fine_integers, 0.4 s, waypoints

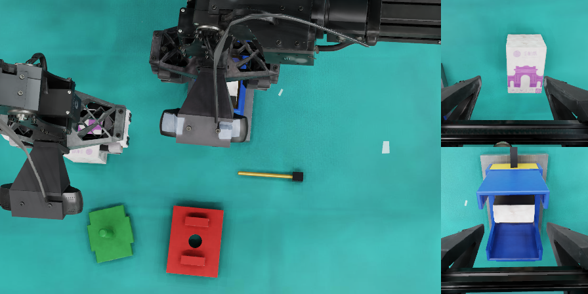R 67 7 135, 1 -1 -100, 9 100 0, 68. L -8 189 104, 0 0 -100, 7 100 0, 68. Camera -160 -6 800, 19 1 -98, 0 -100 -1
6721,676,13459,1482,31265,-86,6815,-756,18915,10432,1027,31398,-48,6814

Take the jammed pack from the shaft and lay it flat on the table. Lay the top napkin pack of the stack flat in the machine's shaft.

6906,427,12083,1428,31315,-99,6860,973,20542,7988,1091,31368,9,6914
